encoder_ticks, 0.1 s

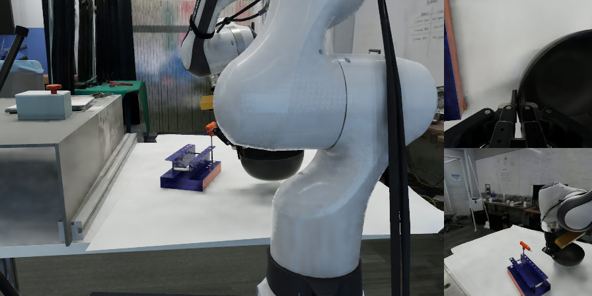R joints 11 15 2 -121 -14 130 33, 542 91 92, -5 -18 -98, -18 -97 19, 5. Camera -444 99 358, 97 4 -25, 4 -100 0
2177,2215,2066,673,1889,3526,2418,5

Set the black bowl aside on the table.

2194,2144,2079,575,1887,3562,2453,0
